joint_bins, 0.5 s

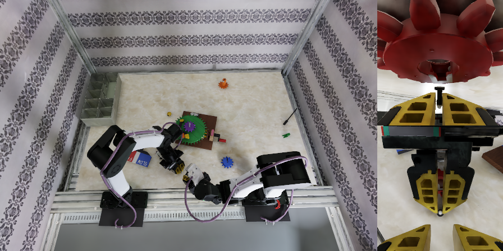R joints 94 93 22 33 40 27, 93 29 50, 61 64 -47, 72 -69 0, 19. L joints -39 99 48 -41 36 -86, 124 63 21, -41 -41 -81, 71 -70 0, 4. Camera -177 22 957, 50 0 -87, -2 -100 -1

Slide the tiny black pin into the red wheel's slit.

128 128 128 128 128 128 48 128 127 128 130 127 126 43
